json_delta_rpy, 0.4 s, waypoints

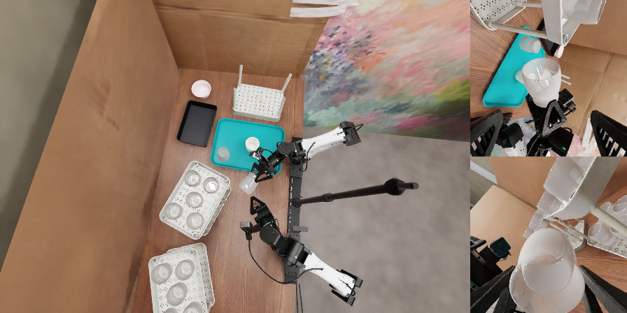R 248 -69 278, 66 75 1, 39 -34 -86, 60. L 231 47 334, 45 -76 -47, 40 -30 87, 90. Camera 314 125 1310, 3 -27 -96, -99 -11 0

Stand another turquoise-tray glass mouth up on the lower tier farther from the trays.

{"right": {"position": {"x": 2.9, "y": 5.3, "z": 9.9}, "rotation": {"roll": 4.0, "pitch": -0.4, "yaw": -1.3}, "grip": 0.46}, "left": {"position": {"x": 5.5, "y": -10.5, "z": -7.7}, "rotation": {"roll": -0.7, "pitch": 1.5, "yaw": 0.5}}}
